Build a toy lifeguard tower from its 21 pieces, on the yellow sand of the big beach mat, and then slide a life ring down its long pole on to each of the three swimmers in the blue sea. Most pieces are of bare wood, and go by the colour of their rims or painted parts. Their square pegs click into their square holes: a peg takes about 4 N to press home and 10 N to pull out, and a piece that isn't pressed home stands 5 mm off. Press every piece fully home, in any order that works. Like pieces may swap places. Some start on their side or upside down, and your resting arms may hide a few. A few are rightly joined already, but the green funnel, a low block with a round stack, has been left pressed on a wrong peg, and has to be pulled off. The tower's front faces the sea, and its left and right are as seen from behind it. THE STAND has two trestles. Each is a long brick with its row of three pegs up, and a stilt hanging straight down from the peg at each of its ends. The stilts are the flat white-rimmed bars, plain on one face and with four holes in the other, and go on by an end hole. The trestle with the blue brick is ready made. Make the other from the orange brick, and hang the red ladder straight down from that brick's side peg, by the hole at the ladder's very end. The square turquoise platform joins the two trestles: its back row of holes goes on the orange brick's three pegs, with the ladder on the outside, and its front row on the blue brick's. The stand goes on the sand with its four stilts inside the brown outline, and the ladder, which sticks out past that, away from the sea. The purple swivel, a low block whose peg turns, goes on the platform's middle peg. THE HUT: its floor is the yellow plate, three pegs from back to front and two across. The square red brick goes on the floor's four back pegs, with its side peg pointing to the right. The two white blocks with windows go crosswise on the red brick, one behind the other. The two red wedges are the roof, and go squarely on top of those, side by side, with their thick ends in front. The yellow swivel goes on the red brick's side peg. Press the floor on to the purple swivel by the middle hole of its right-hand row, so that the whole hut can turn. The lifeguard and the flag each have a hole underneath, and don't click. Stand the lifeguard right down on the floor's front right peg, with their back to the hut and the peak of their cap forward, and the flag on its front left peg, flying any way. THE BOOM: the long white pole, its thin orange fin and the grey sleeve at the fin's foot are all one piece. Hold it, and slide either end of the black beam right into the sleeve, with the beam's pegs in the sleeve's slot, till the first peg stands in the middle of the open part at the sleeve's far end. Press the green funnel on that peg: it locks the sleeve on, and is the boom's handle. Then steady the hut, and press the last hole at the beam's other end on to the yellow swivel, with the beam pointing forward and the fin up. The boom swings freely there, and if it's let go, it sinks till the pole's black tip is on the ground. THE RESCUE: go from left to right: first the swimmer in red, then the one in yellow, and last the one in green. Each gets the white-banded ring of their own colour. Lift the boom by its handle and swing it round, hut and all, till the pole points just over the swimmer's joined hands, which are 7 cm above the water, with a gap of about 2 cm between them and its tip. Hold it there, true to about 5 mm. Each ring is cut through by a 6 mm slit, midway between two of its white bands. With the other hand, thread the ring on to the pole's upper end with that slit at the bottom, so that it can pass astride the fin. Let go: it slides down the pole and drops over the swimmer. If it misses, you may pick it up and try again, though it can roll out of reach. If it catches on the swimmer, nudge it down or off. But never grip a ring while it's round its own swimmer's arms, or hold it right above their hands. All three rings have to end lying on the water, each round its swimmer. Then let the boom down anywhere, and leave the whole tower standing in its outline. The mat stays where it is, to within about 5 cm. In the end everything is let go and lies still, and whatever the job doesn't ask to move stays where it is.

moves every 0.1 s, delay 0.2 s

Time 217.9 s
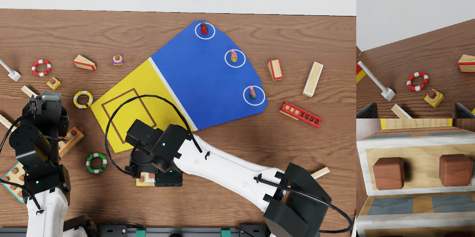C569 R497705292494600500499500600063 L419677333473523594590541516048

R503502501
R503502501
R502502501
R502502501
hold
hold
hold
R501501501
R500502501
R500502501
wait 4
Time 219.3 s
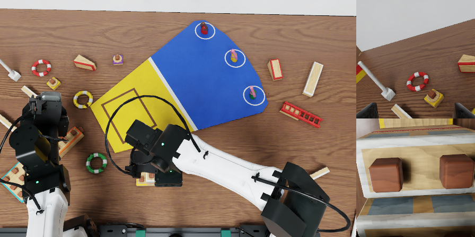C569 R497706292495600500499500600063 L419677333473523594590541516048

R500501500
R499502500500499499490
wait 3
R498499500
hold
hold
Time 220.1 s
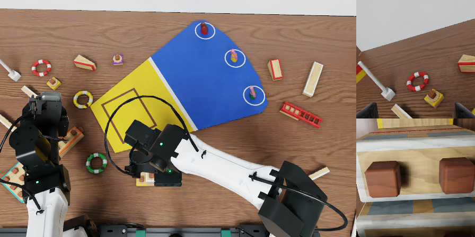C569 R497707293496600500499500600063 L419677333473523594590541516048

hold
R500503500499500499508
R501507499499500498500
R502510499498500497500
R504512498498500496500
R507520496496500494500
